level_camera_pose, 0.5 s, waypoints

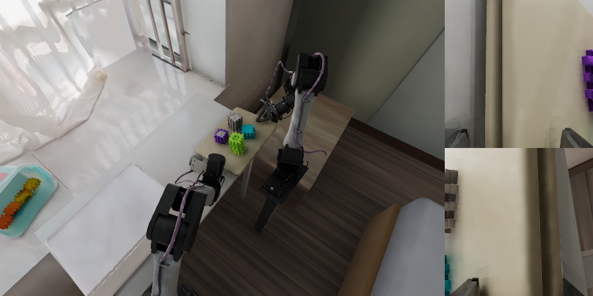R 175 832 698, -81 54 -23, 45 82 35, 38. L -30 836 484, 2 57 82, 27 -80 54, 45. Camera 861, 0 83 55, 100 0 0
R544708424419554477545582535038 L492709371502557582527420554045

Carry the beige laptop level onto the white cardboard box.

R544709424420555477545581536000 L493709372502556583525420554045
